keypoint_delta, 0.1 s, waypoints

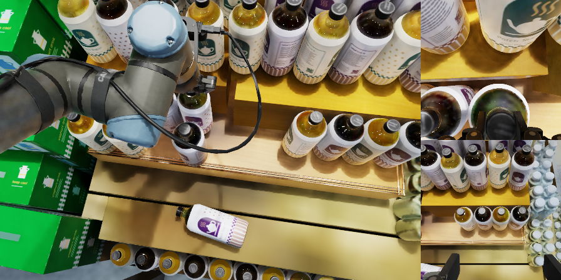R 331 249 60, 6 88 48, 99 2 -15, 88. L -84 607 334, 4 97 25, 99 0 -15, 31. Camera 953, -6 95 32, 100 6 0

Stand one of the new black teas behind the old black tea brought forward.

R500500500496500501504500499 L500526499469499506531499496
